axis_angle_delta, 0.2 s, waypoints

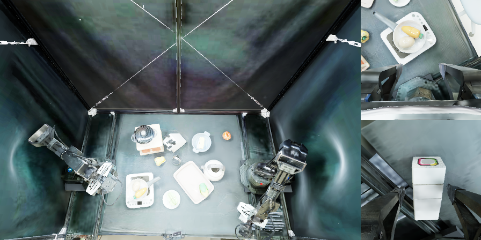R -205 -379 25, 1 1 -100, 58 81 1, 62. L -85 315 225, -17 -33 -93, -89 46 0, 63. Camera -241 -15 1249, 44 0 -90, 1 -100 0

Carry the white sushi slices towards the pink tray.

right position: 0.0 0.0 0.0; rotation: 0.15 0.39 -0.91 0.2; gripper: 5.7
left position: 0.0 0.0 0.0
